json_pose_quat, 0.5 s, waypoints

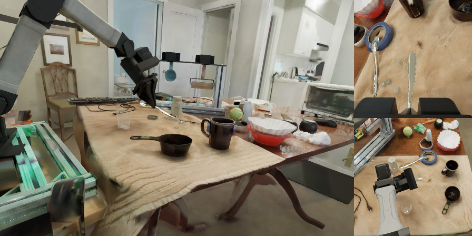R 476 68 80, 51 -49 -71, -86 -34 -38, 4. Camera 204 -655 232, 45 86 -25, 89 -45 8
{"arm": {"position": [0.476, 0.068, 0.080], "rotation": [0.038, 0.723, -0.575, 0.380], "gripper": 0.004}}

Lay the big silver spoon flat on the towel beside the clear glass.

{"arm": {"position": [0.420, 0.130, 0.072], "rotation": [0.034, 0.710, -0.583, 0.394], "gripper": 0.000}}
